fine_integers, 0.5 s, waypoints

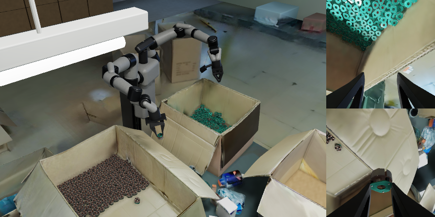R 420 -498 1157, 28 -7 -96, 79 58 19, 26. L 505 157 1173, 25 2 -97, -39 92 -8, 42. Base. Camera 955 -1473 2072, -39 73 -56, 88 47 0
41972,-49775,115681,13143,25313,1002,2642,50482,15717,117314,-5873,28310,-415,4182,0,0,0

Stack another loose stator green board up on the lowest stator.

39570,-62655,110506,12979,25885,-1765,2146,52105,11387,104792,-5845,29255,1323,4302,-2,-12,-26
